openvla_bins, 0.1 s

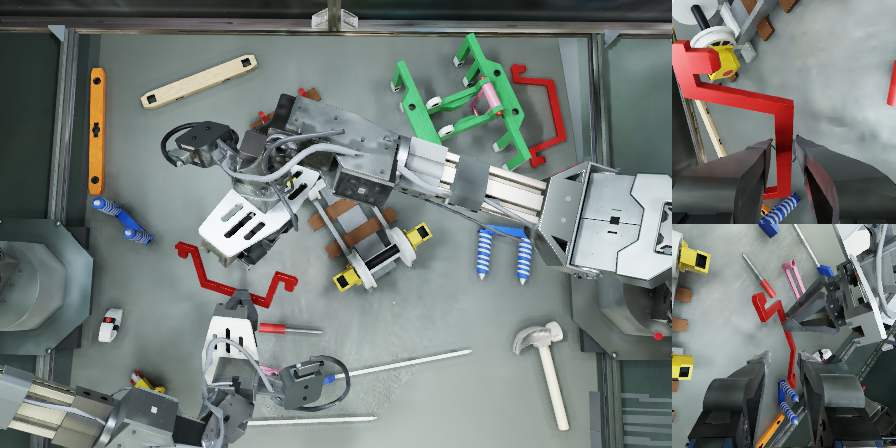R -98 36 639, -27 53 80, -58 58 -58, 25. L -125 105 716, 7 -56 83, -10 82 56, 12. Camera 845, 1 -13 -99

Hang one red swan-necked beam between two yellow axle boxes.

126 129 132 128 127 128 94 129 127 125 133 129 134 0
